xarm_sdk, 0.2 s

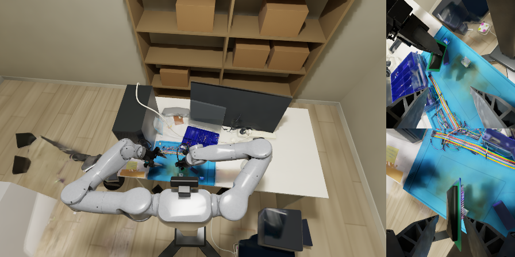R 286 43 140, 10 39 -92, 36 -87 -33, 31. L 303 157 182, 3 -68 -73, -59 58 -56, 54. Camera -170 -42 1329, 52 1 -85, 1 -100 -1
right.set_servo_cartesian([285.6, 43.2, 140.0, -159.9, -12.9, 17.7])
right.set_gripper_position(320)
left.set_servo_cartesian([302.7, 157.2, 182.2, -142.5, -22.9, -151.0])
left.set_gripper_position(560)

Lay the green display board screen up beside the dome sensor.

right.set_servo_cartesian([288.8, 51.0, 148.8, -157.9, -13.5, 24.0])
right.set_gripper_position(0)
left.set_servo_cartesian([302.4, 144.6, 183.2, -142.4, -22.9, -151.3])
left.set_gripper_position(568)
